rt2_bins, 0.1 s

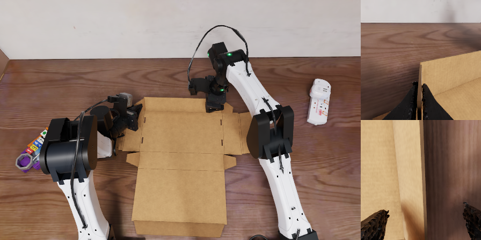R 512 -59 41, 8 23 -97, 100 -5 7, 79. L 485 199 47, 81 -51 -28, -47 -86 21, 3. Camera -13 41 818, 50 1 -87, 0 -100 -1

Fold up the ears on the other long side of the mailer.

0 127 128 124 128 128 128 37 128 128 128 128 128 128 254
